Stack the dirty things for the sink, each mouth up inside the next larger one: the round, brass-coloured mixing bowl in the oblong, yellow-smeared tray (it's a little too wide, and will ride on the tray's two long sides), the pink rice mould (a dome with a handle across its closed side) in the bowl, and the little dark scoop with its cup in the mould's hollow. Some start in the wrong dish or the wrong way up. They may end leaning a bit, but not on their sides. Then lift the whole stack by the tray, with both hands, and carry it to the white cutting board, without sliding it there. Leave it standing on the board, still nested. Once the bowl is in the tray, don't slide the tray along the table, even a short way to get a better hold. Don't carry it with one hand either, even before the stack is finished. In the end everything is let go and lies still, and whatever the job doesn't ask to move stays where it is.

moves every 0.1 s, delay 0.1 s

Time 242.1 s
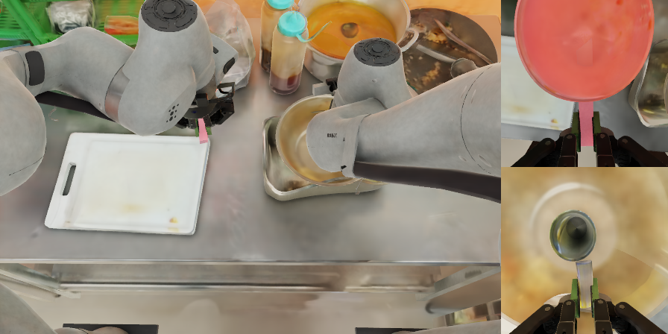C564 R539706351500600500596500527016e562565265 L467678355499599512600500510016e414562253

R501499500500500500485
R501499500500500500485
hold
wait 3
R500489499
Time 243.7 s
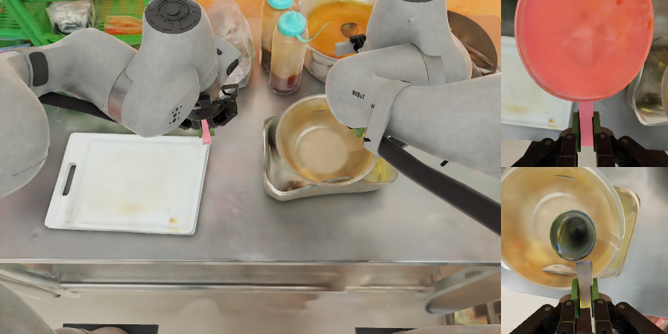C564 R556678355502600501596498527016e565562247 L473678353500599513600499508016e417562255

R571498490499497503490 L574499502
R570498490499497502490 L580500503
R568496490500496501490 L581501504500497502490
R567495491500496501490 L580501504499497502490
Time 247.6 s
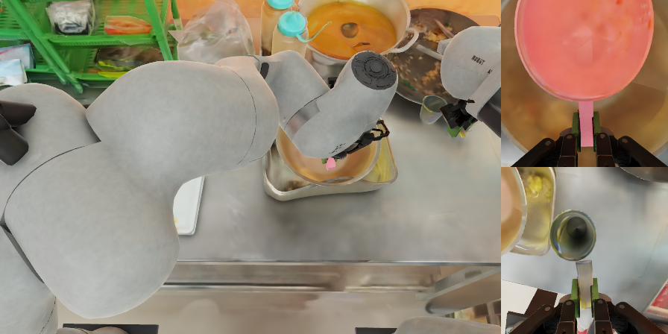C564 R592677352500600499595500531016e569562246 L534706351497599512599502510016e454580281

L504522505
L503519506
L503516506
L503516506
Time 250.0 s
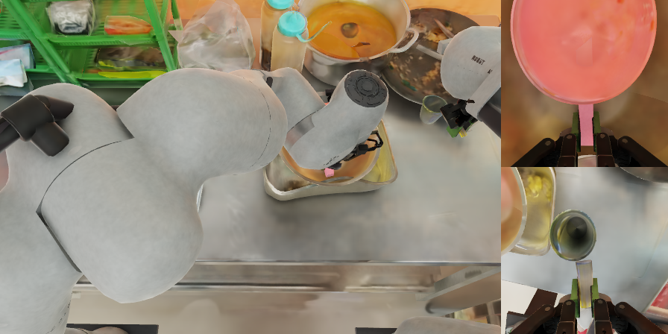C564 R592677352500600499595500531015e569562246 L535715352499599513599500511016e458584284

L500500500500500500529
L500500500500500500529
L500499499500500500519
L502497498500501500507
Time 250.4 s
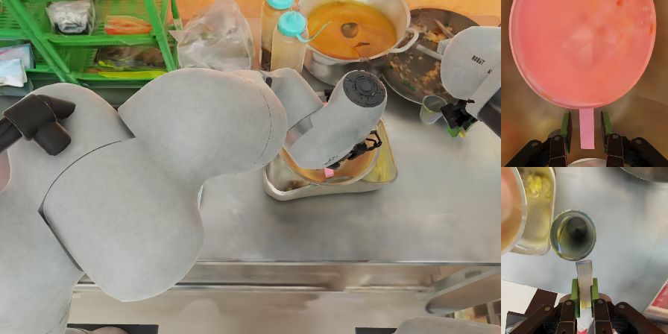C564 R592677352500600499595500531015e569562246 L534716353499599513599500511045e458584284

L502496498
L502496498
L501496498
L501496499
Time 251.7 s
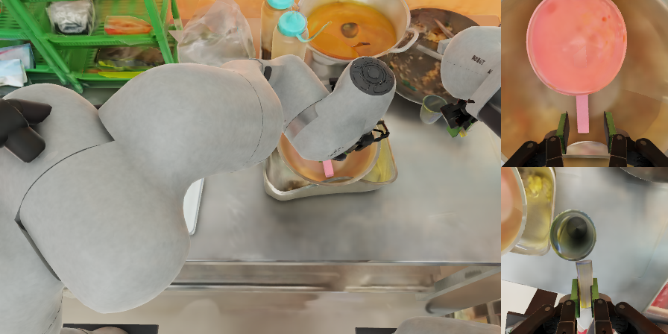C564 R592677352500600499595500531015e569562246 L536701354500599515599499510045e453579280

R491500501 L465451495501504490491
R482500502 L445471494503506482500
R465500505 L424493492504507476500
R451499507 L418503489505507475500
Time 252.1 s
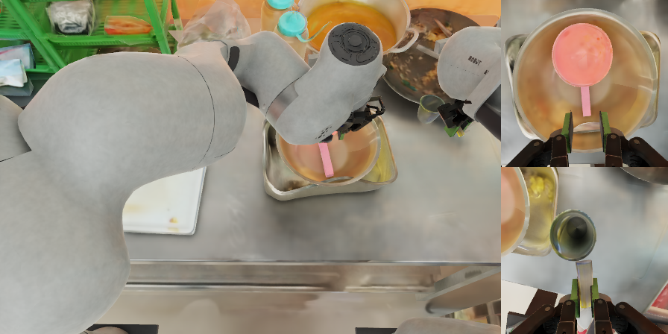C564 R589677353501600499595499531015e569562246 L528687356515597519599484504035e442571273

R460499506 L430505488505505481500
R455499506 L444502487505504485500
R471500504 L456500489506503487500
R462500506500502503490 L461499493506503487500
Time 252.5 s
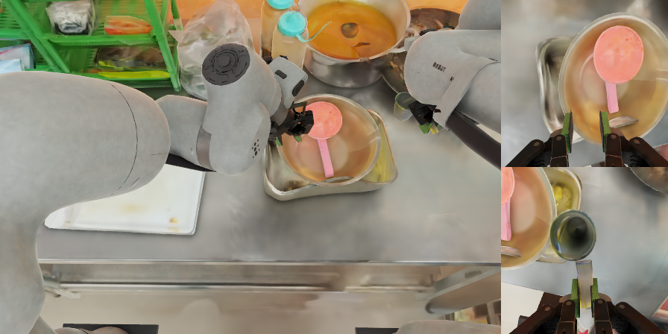C564 R576677354503600499595498532015e567562246 L509689355535591521593464498035e431565266

R471500505500502503490 L458500495506503487500
R459500508500502503490 L459507497505503488500
R468500508500502503490 L465509499505502489500
R457500511500502503490 L465516500505503489500
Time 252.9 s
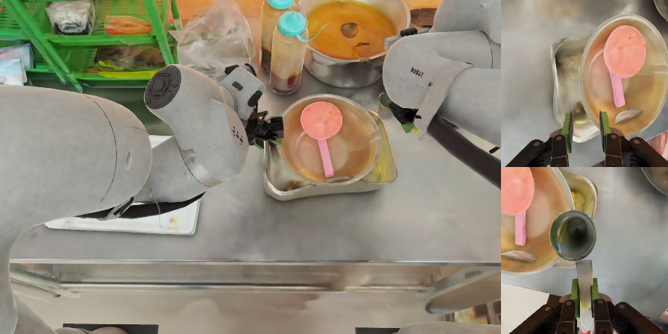C564 R566677355503600500595497532015e566562246 L498691354549584525587452492035e428564264

R468500511500502503490 L473515500503502490500
R458502513500502504490 L484528502502502492500
R448504516499502504490 L494542504501500494500
R440510518499502504490 L501549505500500497500
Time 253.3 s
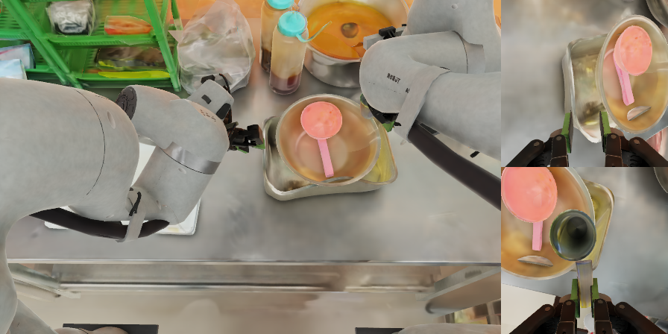C564 R558676355503600501595497532015e565562246 L493696354556579526583445488035e429565266

R435516520499502503490 L505551508
R448524519498502504490 L506537512
R463530518498502504490 L504523513
R479525517498502504490 L502512512
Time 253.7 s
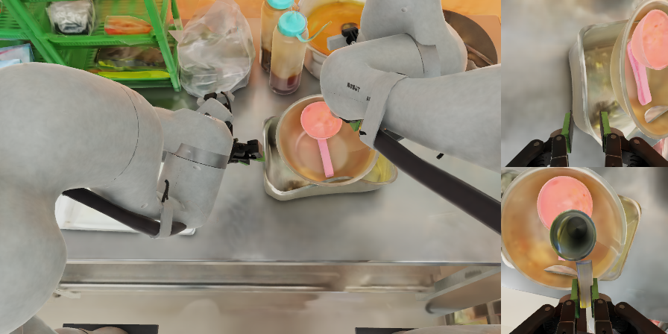C564 R543679357503600501595497532015e563562250 L494707353555580525583446488035e433568273

R488518515499502504490 L501505510501498498500
R491511514499502503490 L500502508501498498500
R492506513500502503490 L499503506
R493504512500502503490 L499504505
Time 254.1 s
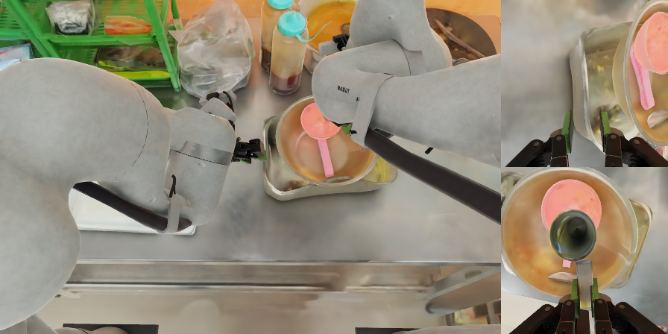C564 R541683358503600500595498532015e563562254 L494708355556579526583445488035e435569275

R493505512500502503490 L499504504
R493505510499502503490 L500504503
R495506507 L500503501
R497504505
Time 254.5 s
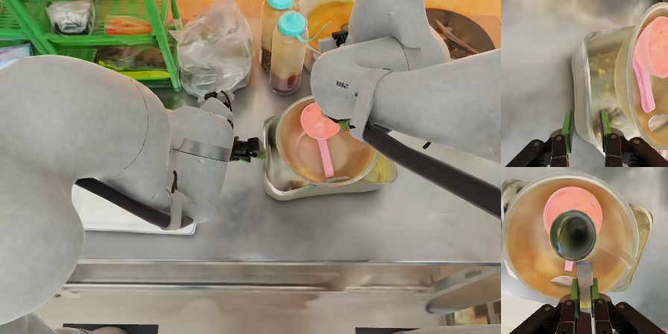C564 R540683361500600500595500531015e563563257 L494709356556579526583445489035e435569276

R499502502
hold
R502498499
R502497498
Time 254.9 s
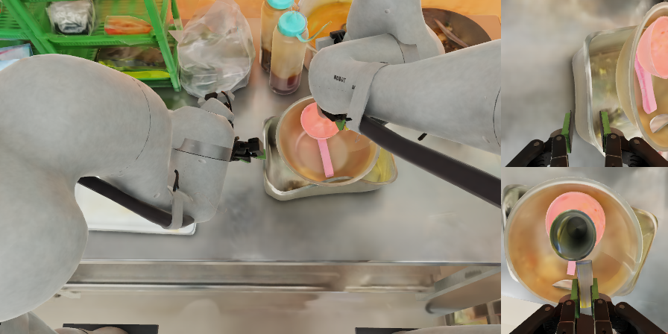C564 R539684361500600499595501530015e563563259 L494709356556579526583445489035e435570276

R502497498
R502497498
R502498498
R501498497
R501498497
R501498497
R501498497
R501499497
R501500497
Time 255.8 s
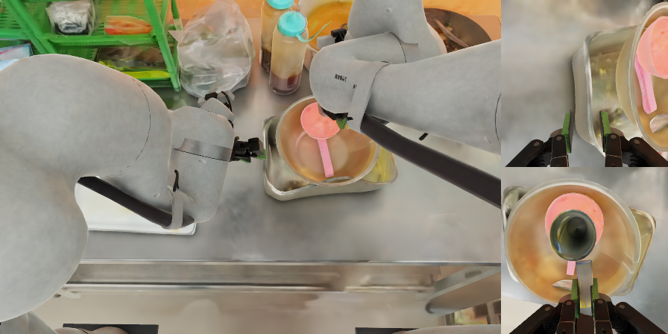C564 R539684362500600500595500530015e563563258 L494709356556579526583445489035e435570276

R501501496
R501501496
R500501497
hold
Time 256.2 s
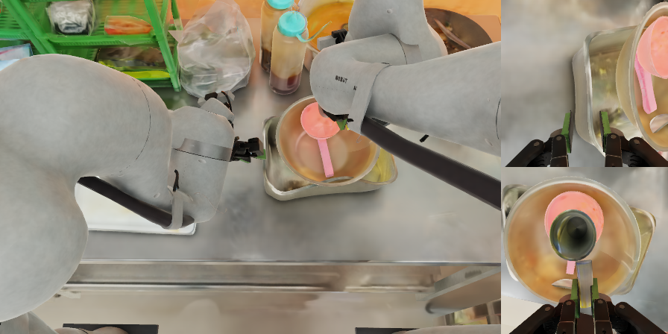C564 R540684361500600500595500530015e563563258 L494709356556579526583445489035e435570276

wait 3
R498509500
R497518499
R496526499
R495530501501501500490
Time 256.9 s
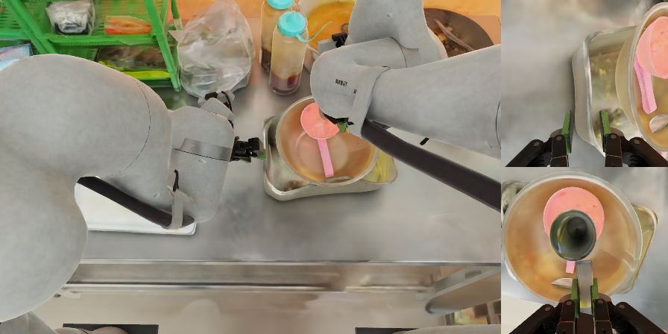C564 R540686359500600499595500530015e563563258 L494709356556578526583445489035e435569276

R495530503
R495527505
R495523506
R495520507
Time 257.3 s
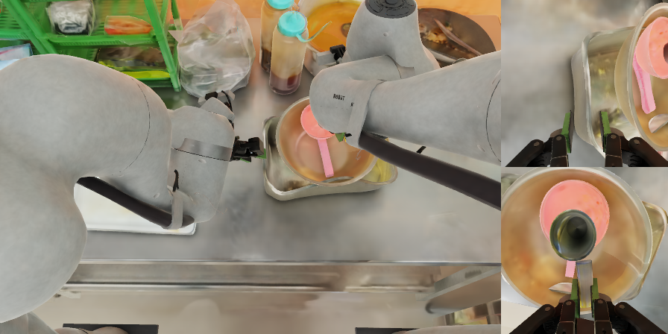C564 R540692358499600500595501530015e563563260 L494709356556578526582445489035e435569276

R496518507
R496518507
R497518507
R497518507
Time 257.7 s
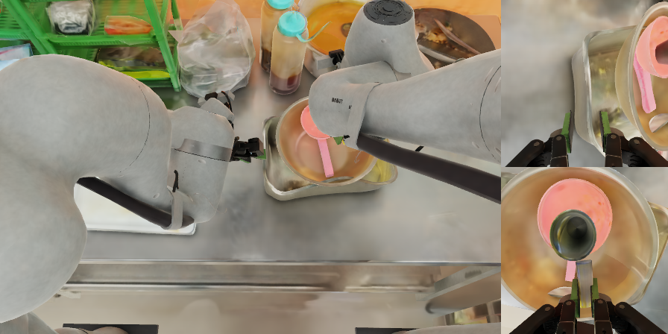C564 R539695358499600500595501530015e563564262 L494709356556578526583445489035e435569276

R497515507
R497512507
R497510507
R498509507
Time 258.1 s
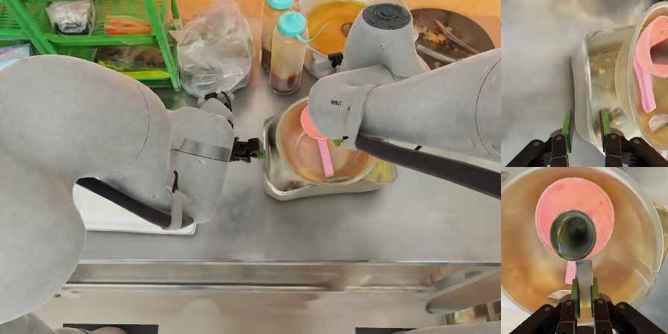C564 R539697359499600500596501529015e563564264 L494709356556578526583445489035e435569276

R498508507
R499506506
R499503505
R499500504
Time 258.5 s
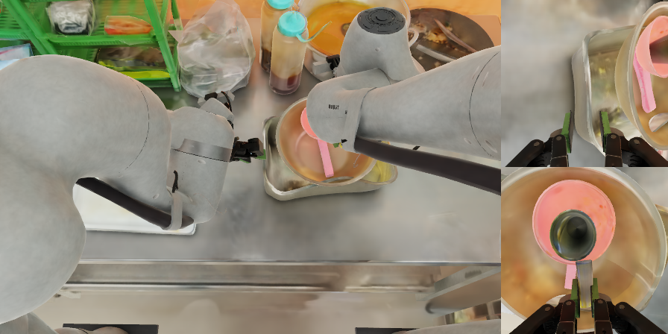C564 R539699359500600500596500529015e563565266 L494709356556578526583445489035e435569276

R499498503
R500498501
R500498499
R501499498
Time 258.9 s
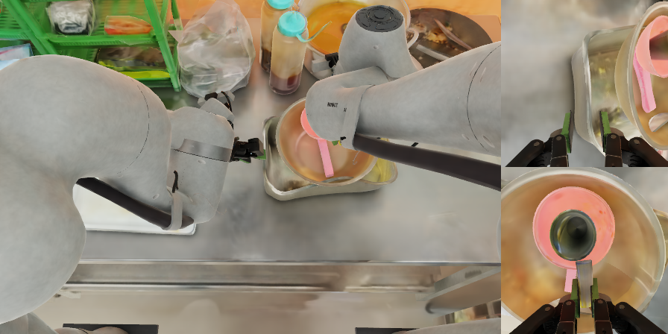C564 R538699361500600500596500529015e563565267 L494709356556578526583445489035e435569276

R501499498
R501499498
R501499498
R501499498
R501499498
R501499498
R501499499
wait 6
R500499500500500500521
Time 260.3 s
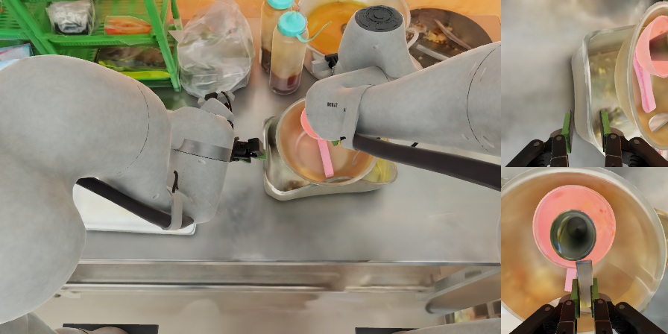C564 R538699360500600500596500529015e563565267 L494709356556578526583445489035e435569276

R500499499500500500521
R500499499500500500521
R500499499500500500511
hold
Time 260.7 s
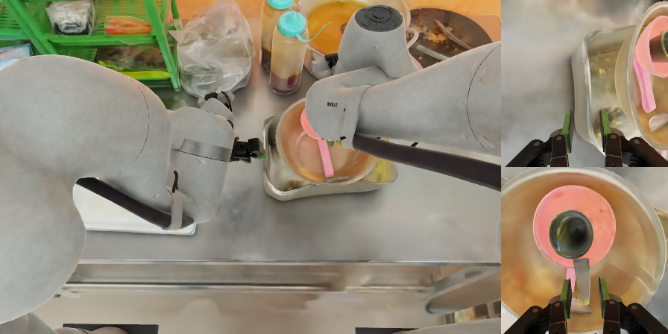C564 R538699360500600500596500529036e563565267 L494709356556578526583445489035e435569276

hold
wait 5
R500491500
R500482500
R505466500500501503500
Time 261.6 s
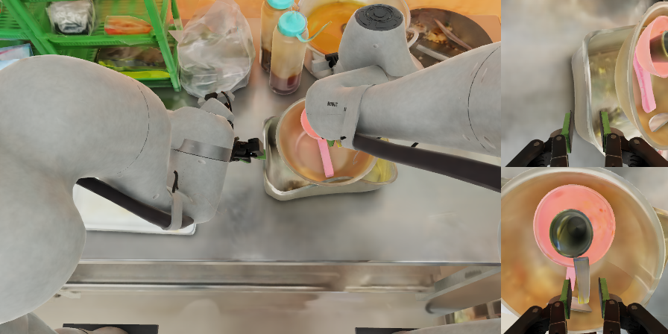C564 R539697360500600500596500529036e563564265 L494709356556578526583445489035e435569276

R509454501500502506500
R523462500501504514500
R535474500501506522500
R549491500501508528500
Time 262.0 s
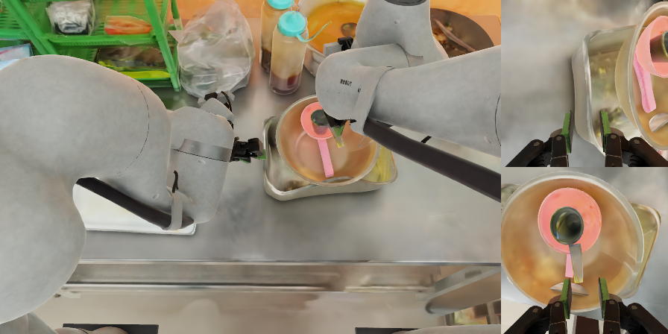C564 R543685361491600500597509524036e565563258 L494709356556579526583445489035e435569276

R559503499501509530500
R562508500502510531500
R560508501502511532500
R556509504502511531500
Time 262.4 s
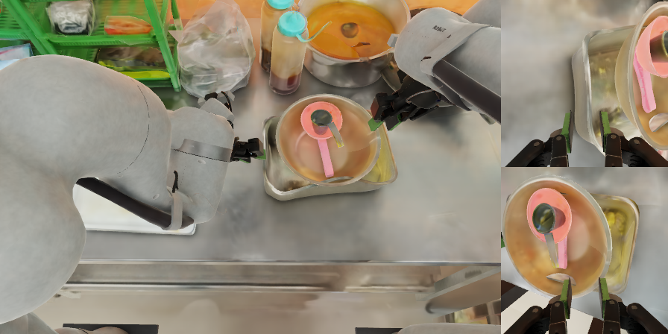C564 R562684359460591503591540514036e570563257 L494709356556579526583445489035e435569276

R555512508502511531500
R543527514502509525500
R534541518502507521500
R516557519502504513500
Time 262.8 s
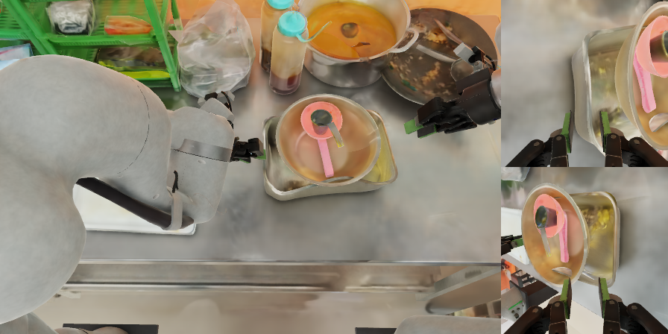C564 R577688357435575511576565505036e576565266 L494709356556579526583445489035e435569276

R502566518501502507500
R496561516501501504500
R496553515
R500535514
